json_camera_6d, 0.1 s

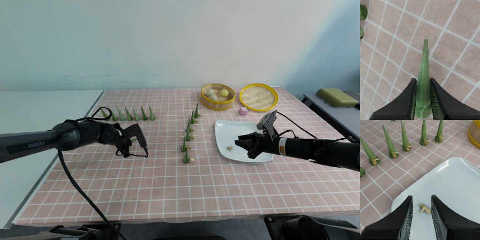R 243 83 493, -56 1 83, 71 -50 49, 23. L -233 101 547, -3 31 95, 43 86 -27, 16. Camera 515, 0 -69 -72
{"right": {"position": [0.243, 0.083, 0.493], "rotation": [-0.416, -0.866, -0.277, 0.714, -0.500, 0.491], "gripper": 0.023}, "left": {"position": [-0.233, 0.101, 0.547], "rotation": [0.902, -0.400, 0.162, 0.431, 0.861, -0.270], "gripper": 0.016}}

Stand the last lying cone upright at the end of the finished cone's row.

{"right": {"position": [0.243, 0.083, 0.493], "rotation": [-0.416, -0.866, -0.277, 0.714, -0.499, 0.491], "gripper": 0.023}, "left": {"position": [-0.216, 0.078, 0.557], "rotation": [0.829, -0.555, 0.075, 0.559, 0.813, -0.163], "gripper": 0.000}}
